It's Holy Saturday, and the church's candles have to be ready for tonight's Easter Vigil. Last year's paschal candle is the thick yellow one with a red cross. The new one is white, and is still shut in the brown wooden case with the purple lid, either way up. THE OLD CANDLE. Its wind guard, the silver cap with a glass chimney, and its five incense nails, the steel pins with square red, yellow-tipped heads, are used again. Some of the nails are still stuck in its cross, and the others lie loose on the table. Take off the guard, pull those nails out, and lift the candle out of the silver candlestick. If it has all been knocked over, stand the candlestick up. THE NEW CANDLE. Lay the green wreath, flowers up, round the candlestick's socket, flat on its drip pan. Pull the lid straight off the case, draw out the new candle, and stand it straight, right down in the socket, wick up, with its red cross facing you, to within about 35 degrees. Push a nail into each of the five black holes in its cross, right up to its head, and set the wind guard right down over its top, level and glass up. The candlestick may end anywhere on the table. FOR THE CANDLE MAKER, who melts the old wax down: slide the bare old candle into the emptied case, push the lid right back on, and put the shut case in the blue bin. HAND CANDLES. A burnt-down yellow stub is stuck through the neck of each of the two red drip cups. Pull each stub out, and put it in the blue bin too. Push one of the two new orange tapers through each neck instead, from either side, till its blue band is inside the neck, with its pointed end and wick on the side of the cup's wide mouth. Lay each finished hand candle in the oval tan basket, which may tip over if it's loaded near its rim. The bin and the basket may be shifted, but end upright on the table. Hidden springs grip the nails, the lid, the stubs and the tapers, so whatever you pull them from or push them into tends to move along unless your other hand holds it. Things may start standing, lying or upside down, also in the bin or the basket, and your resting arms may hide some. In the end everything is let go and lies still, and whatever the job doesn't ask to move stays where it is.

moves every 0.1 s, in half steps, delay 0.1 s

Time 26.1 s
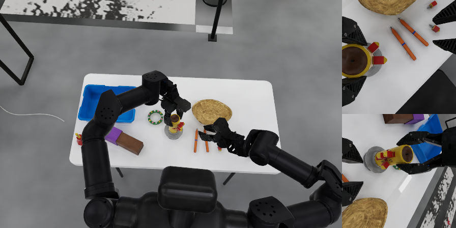C564 R539776362450571550571500571034e635712276 L509785376517597482428500431056e442696335

R452494513
R448500516500498498500
R436498511
R452498511
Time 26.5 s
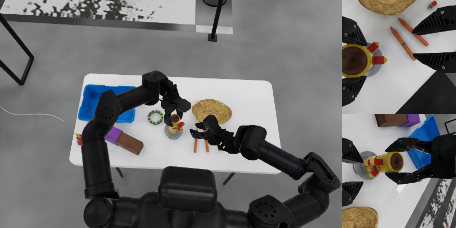C564 R530776364449571550570500572034e630717284 L509785376517597482428500431056e442696335

R463504508
R471508507
R477510503e483522510
R481508504e485520506
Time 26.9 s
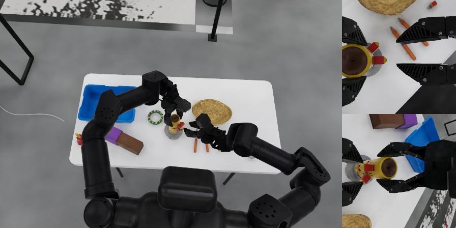C564 R524777366449571549570500572034e626720289 L509785376517597482428500431056e442696335

R482506502
R483506504
R486506502500498500500
R486508502
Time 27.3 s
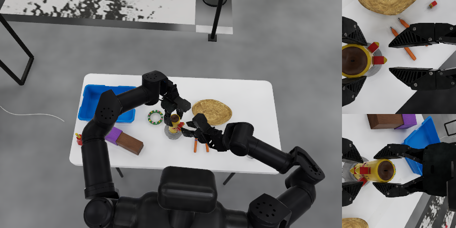C564 R521778367449570549569500572034e623722290 L510785376517597482428500431056e442696335

R490506501
R494504499
hold
hold
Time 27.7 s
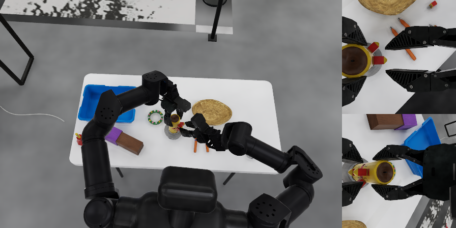C564 R520779367449570549569500572034e622724291 L510785376517597482428500431056e442696335

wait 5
R493508505
R489516511500504498500
R487518509
R487514505
R491510507
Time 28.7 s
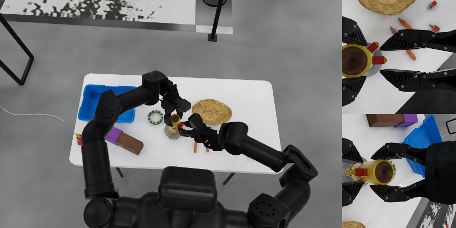C564 R518782369451571550570499571034e620725293 L510785376517597482428500431056e442696335

R489510507
R489510507
R489510505
R494506503
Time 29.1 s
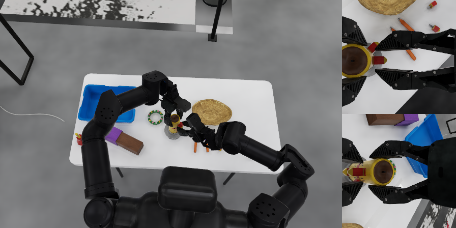C564 R516784370451571550570499571034e618726294 L510785376517597482428500431056e442696335

R496502502500500500472
R498500500500500500472
R498498500500500500479
R500498500500500500492
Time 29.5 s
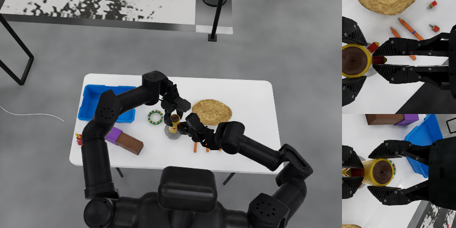C564 R516785370451571550570499571015e617727294 L510785376517597482428500431056e442696335

R500498500500500500492
R498498500500500500492
hold
hold
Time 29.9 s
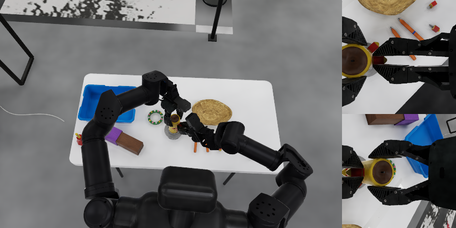C564 R516785370451571550571499571015e618727294 L510785376517597482428500431056e442696335

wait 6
R511500489
R521500478
R530502471
R534504472
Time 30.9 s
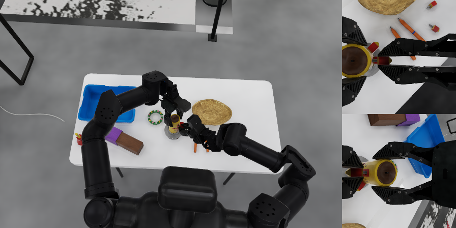C564 R519784367451571550570499571016e621726291 L510785376517597482428500431056e442696335

R543514475
R551522478
R559530475498504500490
R564536471
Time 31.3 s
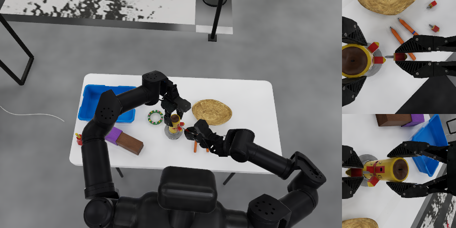C564 R527787362450571551571499571016e627723283 L510785376517597482428500431056e442696335

R566538469
R568538468
R564536469498502498490
R566538469
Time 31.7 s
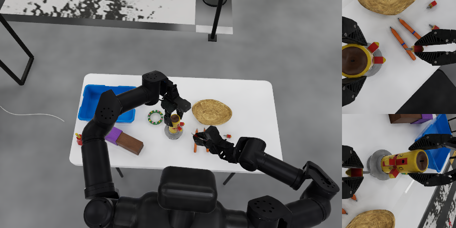C564 R540793357451571551572499570016e634719273 L510785376517597482428500431056e442696335

R566538467500504500490
R570538466
R547530473
R549530478
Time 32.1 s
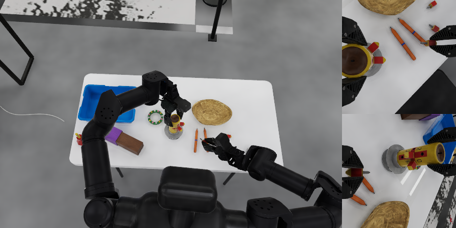C564 R551799352452570552573499569016e638714265 L510785376517597482428500431056e442696335

R555530474
R574540468496504498490
R551530478
R549528478
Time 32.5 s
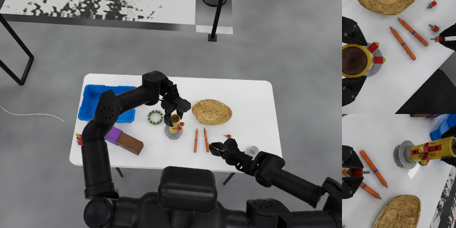C564 R561804348452571552573500568016e640710260 L510785376517597482428500431056e442696335

R555530474
R574540466
R551530476
R551528476498504498490
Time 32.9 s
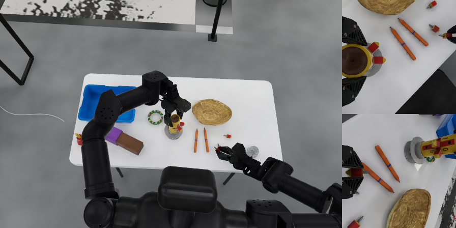C564 R570809344452571552574500568016e642707256 L510785376517597482428500431056e442696335

R555528474
R572540466
R549528476
R543526479
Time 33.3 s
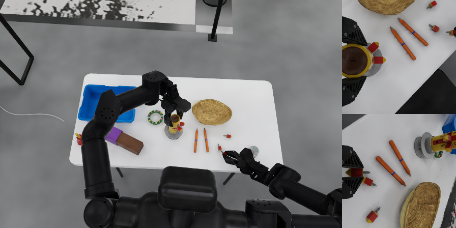C564 R580813340453571553574500567016e642705254 L510785376517597482428500431056e442696335

R539524480
R545528477498502498490
R535522480
R526516485
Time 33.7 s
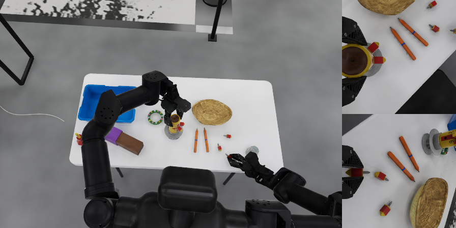C564 R586817337453570553575500566016e642705253 L510785376517597482428500431056e442696335

R517518490
R511520491
R505520493
R505518493
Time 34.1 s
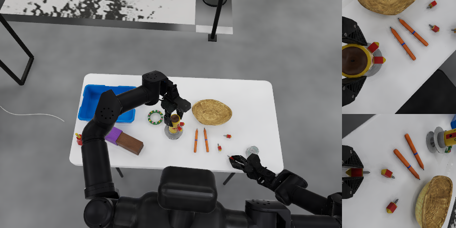C564 R588820336453571553575500566016e642707253 L510785376517597482428500431056e442696335

R505518495
R505520493
R505514495
R503508494498500500517
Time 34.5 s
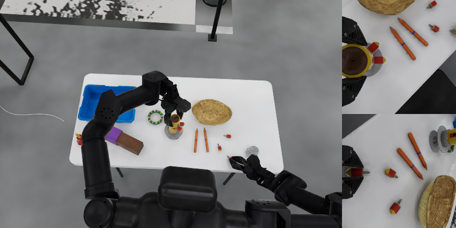C564 R589823336453571553575500566016e641708254 L510785376517597482428500431056e442696335

R503502494500500500517
R503502494500500500514
R503504494500500500506
R504504496
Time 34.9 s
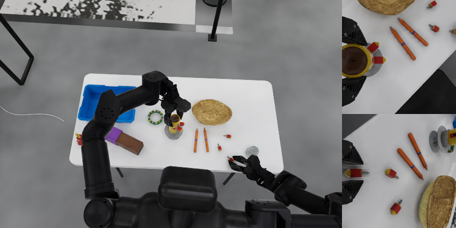C564 R589823336453570553575500566030e641709254 L510785376517597482428500431056e442696335

R502502496
hold
hold
hold
